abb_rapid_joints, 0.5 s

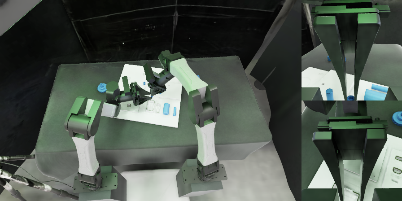R joints 16 123 110 -70 -44 -80, 391 -44 106, -12 69 -71, 99 15 -1, 9. L joints -17 118 53 61 65 4, 386 -25 91, 15 -99 -3, -99 -15 -1, 27. Camera -117 -12 889, 51 -2 -86, -7 -100 -2
T_ROB_R: MoveAbsJ [16.1,122.9,109.8,-70.4,-44.5,-79.6], vmax, fine, tool0;
T_ROB_R: g_MoveTo 9.5;
T_ROB_L: MoveAbsJ [-16.9,117.7,53.2,61.0,64.9,4.2], vmax, fine, tool0;
T_ROB_L: g_MoveTo 26.6;

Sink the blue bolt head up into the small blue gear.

T_ROB_R: g_MoveTo 3.1;
T_ROB_L: MoveAbsJ [-17.9,119.1,53.8,61.6,63.5,3.7], vmax, fine, tool0;
T_ROB_L: g_MoveTo 26.2;
